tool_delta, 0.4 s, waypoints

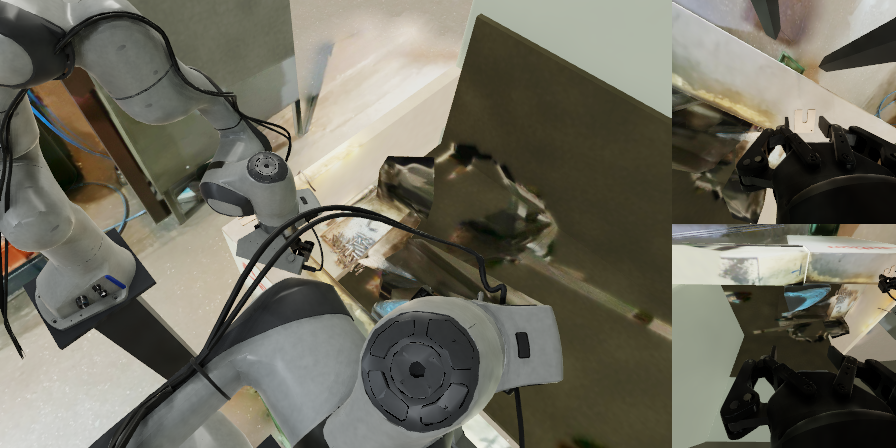R 172 572 187, 36 87 35, -69 0 72, 88. L -122 961 496, 0 100 0, -95 0 32, 55. Camera 972, 0 85 52, 100 1 0

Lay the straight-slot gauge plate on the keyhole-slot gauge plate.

L501500501500500500455
